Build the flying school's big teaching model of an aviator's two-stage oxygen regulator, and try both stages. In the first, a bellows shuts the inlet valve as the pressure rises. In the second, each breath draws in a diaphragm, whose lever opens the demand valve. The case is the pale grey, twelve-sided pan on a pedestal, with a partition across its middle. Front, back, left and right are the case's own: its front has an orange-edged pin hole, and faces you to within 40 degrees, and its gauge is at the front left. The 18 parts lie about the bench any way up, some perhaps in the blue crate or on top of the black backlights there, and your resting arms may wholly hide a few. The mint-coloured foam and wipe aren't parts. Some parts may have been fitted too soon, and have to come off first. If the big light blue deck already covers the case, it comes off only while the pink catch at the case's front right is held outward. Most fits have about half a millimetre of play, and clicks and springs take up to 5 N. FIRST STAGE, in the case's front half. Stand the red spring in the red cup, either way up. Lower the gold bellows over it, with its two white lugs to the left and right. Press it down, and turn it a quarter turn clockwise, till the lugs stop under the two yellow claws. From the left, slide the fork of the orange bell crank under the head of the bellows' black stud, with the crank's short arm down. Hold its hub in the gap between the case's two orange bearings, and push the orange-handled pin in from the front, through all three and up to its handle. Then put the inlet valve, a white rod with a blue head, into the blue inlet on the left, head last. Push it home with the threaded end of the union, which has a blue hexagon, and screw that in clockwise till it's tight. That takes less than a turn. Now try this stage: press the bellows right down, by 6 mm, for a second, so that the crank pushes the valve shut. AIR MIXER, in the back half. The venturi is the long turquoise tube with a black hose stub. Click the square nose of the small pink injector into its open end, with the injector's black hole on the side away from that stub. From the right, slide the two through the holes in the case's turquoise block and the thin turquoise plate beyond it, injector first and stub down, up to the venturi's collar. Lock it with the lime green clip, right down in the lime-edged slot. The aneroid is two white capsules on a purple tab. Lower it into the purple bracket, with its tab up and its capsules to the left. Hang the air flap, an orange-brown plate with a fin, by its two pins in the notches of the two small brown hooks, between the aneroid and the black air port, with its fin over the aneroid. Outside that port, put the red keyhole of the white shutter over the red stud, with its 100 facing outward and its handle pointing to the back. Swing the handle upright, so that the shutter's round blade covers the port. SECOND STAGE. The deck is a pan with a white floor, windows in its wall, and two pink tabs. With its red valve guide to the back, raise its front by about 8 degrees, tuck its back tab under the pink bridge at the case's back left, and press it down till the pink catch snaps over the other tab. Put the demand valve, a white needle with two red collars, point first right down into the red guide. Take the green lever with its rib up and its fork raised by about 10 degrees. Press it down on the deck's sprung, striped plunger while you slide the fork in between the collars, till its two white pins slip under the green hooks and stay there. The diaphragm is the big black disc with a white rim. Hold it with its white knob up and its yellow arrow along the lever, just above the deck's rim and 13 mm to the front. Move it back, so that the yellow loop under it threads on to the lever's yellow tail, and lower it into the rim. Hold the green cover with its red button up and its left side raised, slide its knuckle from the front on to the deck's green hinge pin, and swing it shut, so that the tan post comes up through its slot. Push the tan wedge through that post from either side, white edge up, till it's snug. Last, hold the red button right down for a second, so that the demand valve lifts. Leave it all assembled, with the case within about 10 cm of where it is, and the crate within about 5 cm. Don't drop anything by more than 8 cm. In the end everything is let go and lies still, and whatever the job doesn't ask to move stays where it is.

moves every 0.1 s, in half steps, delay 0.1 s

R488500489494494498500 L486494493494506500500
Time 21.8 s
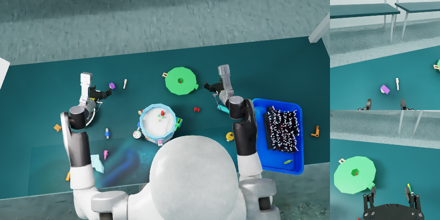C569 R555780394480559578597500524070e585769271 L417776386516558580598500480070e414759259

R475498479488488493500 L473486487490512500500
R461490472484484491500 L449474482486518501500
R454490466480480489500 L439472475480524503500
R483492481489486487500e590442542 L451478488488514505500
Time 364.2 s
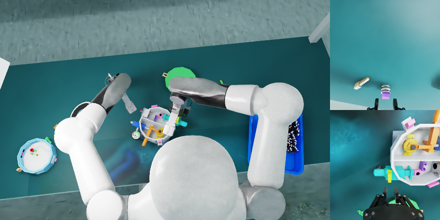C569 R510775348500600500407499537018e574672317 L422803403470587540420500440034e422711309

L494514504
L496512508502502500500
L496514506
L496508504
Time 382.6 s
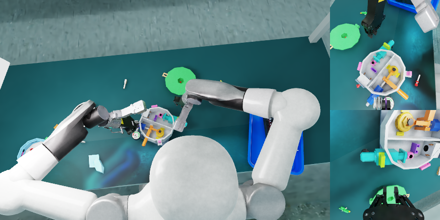C569 R512777362479596519408474529018e589678317 L464769335548586516532500405003e384692266

L531498523500466500498
L533498524500466500498
L533498524498468500498
L533500524498468500498
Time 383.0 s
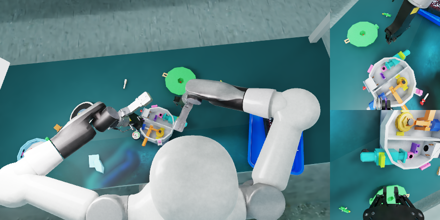C569 R512777362479596519408474529018e589678317 L469769341541587528557500418003e386693272

L533498524500466500498
L533500522500466500498
L533498524500468500498
L535498524500468500498
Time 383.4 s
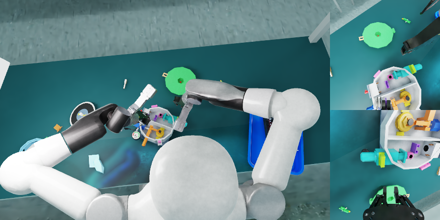C569 R512777362479596519408474529018e589678317 L475769347532587538577500436004e391695280

L533500528500466500497e534514554
L533504526500466500497e538518554
L527522517500478500497
L520532509500490500497
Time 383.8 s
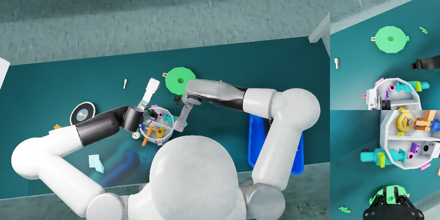C569 R512777362479596519408474529018e589678317 L480770353521587545590500457004e397697290

L508532504498490500497
L504522502498494500497
L504518500
L502516500
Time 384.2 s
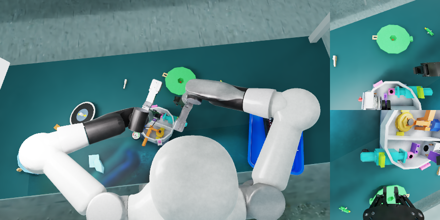C569 R512777362479596519408474529018e589678317 L482776354518587546593500462004e400699294

L502516498e500520500
L502516500e500520500
L500516500
L500512500
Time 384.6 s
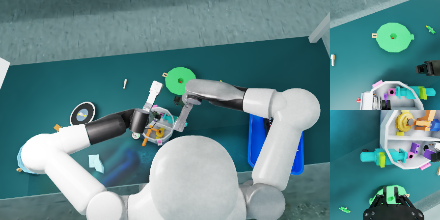C569 R512777362479596519408474529018e589678317 L482779354518587546593500462004e400702294

L502510500
L502506500
hold
hold
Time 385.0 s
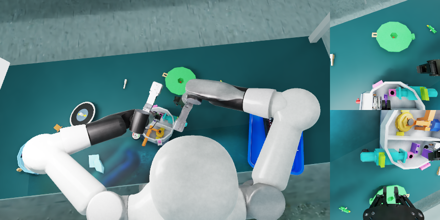C569 R512777362479596519408474529018e589678317 L482781354518587546593500463004e400703294

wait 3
L500506500
L500512498
L500514496
L500514498
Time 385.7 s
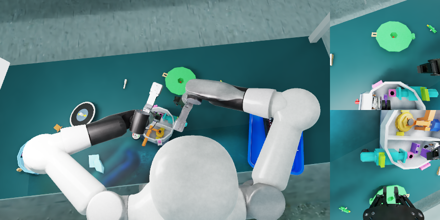C569 R512777362479596519408474529018e589678317 L482782354519587546593500462004e401704294

L500514498500498500497
L498514498
L498514498
L500516498
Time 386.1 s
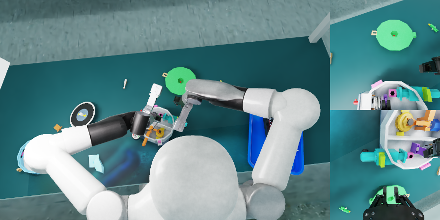C569 R512777362479596519408474529018e589678317 L482785354518587546593500463004e401705294

L500514498
L500514498
L500514500
L500514498
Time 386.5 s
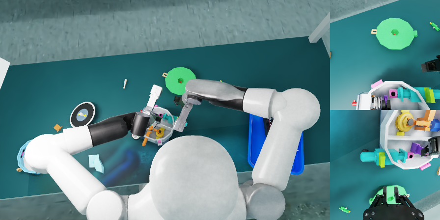C569 R512777362479596519408474529018e589678317 L482787354518587546593500463004e401706295

L500514498
L500514498
L500512500
L500512500
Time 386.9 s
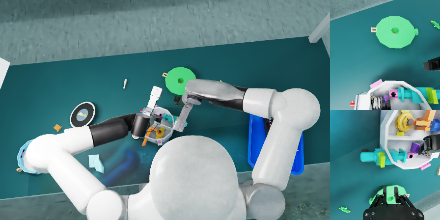C569 R512777362479596519408474529018e589678317 L482790353518587546593500463004e402707295

L500508498
hold
L500500500
hold
L500498498
L498498498
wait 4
L500498498500500500514
L500498500500500500510
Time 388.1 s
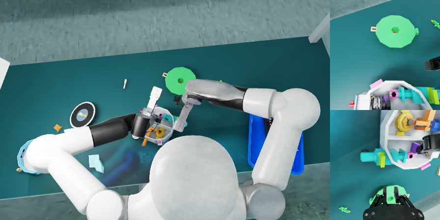C569 R512777362479596519408474529018e589678317 L482791353518587546593500463005e402707295

L500500500500500500506
hold
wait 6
L496482492
L493464482
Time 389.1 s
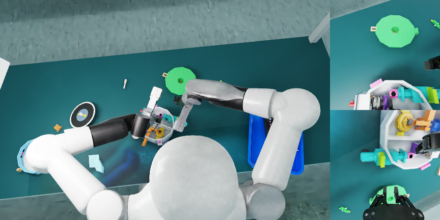C569 R512777362479596519408474529018e589678317 L482790353518587546593500463013e401707294

L487444479500502500500
L481432481500504502500
L459458488500512504510
L438490489498520506510
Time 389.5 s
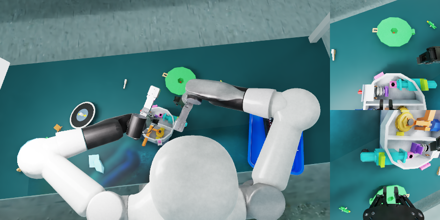C569 R512777362479596519408474529018e589678317 L478780349519588544592501460014e397703289

L425508484496520510507
L454504490498512506500e476504463
L456506490496512504500e480508463
L445512485494520506500
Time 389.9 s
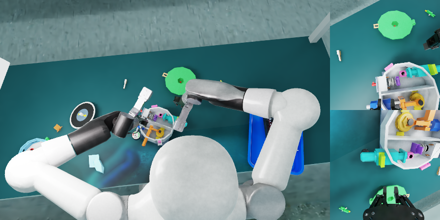C569 R512777362479596519408474529018e589678317 L467780346520589540585504448022e390701280

L425514486494518508500
L452508490496510504500
L452508490496510506500
L441512485496520508500
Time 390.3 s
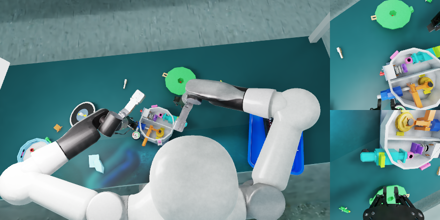C569 R512777362479596519408474529018e589678317 L456782344521591535578506438022e386701271

L427514487496520508500
L452508490496510506500
L452508490496510506500
L441512487496520506500
